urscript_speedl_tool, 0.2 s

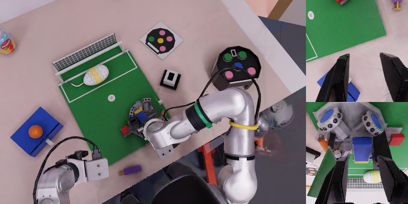R -16 816 202, -21 90 39, -86 1 -51, 37. L -182 759 85, 16 91 38, 14 36 -92, 37. Camera 915, 0 95 32, 100 0 0

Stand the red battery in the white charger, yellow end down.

speedl(in_tool([0.017, -0.005, -0.109, 0.27, 0.03, 0.62]), a=5) # right
rq_move(141) # right
speedl(in_tool([0.000, 0.000, 0.000, 0.00, 0.00, 0.00]), a=5) # left
rq_move(137) # left
